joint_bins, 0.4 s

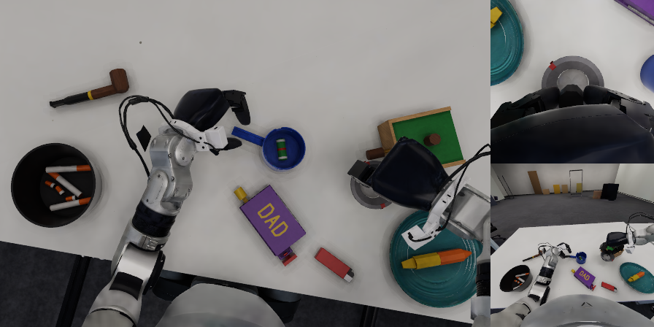R joints -91 -64 124 31 -14 -56 -25, 310 -181 126, -8 -3 -100, 20 98 -5, 23, tips -19 64 119, -20 103 119, -53 46 56. L joints -18 6 -9 10 47 27 -35, 358 57 53, -12 -67 -73, 99 -16 -1, 28, tips 8 66 124, 13 109 122, 51 52 62. Camera 234 20 751, 10 2 -99, 22 -98 0

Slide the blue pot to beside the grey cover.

128 128 128 128 128 128 128 0 128 128 128 128 128 128 128 128 128 131 126 127 135 127 123 136 93 128 128 128 128 128 128 128 128 128
